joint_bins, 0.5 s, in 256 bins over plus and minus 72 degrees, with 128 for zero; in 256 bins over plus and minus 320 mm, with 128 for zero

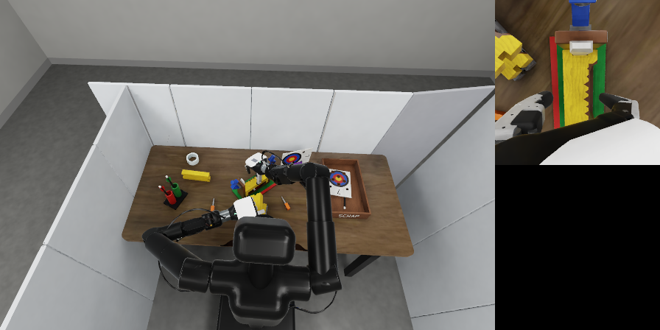R joints -105 -15 132 9 49 13 -19, 523 17 127, -9 11 -99, 80 60 0, 61, tips -5 99 187, -5 179 181, -14 122 115, -33 124 111, -52 127 109. L joints -23 41 -56 -33 60 1 0, 319 4 144, 32 -48 -82, 5 -85 52, 43, tips 10 109 183, 8 172 178, 17 124 115, 36 124 110, 55 128 108. Camera -186 30 1253, 57 1 -82, 1 -100 -1

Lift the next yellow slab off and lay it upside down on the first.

134 131 129 130 127 129 124 166 128 128 128 128 128 128 128 128 128 128 128 128 128 128 128 104 117 109 121 145 115 80 0 128 128 128 128 128 128 128 128 128 128 128 128 128 128 128
